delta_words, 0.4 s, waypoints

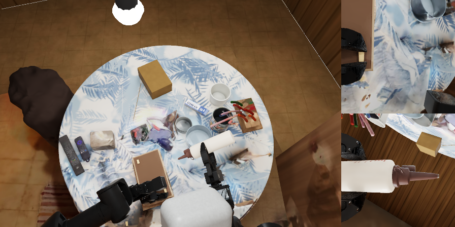R 153 1071 351, -23 -10 97, -43 -88 -20, 53. L -18 1243 186, 55 82 17, 31 -1 -95, 18. Camera 1348, 0 91 42, 100 0 0

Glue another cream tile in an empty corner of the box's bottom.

R right 0 close 40 L left 1 down 6 away 2 tipaway 0 open 14
